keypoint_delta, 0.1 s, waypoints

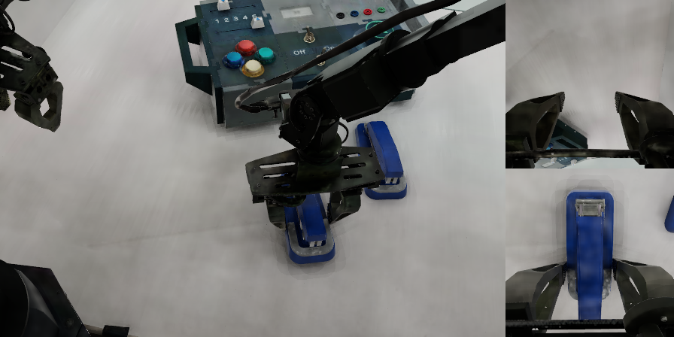R 70 537 328, 1 100 0, 99 -1 13, 55. L -258 404 390, 7 98 17, -90 -2 44, 68. Camera 567, 0 80 61, 100 0 0

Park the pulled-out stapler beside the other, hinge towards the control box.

R470506572510499498488500503 L501501499498499500498500500
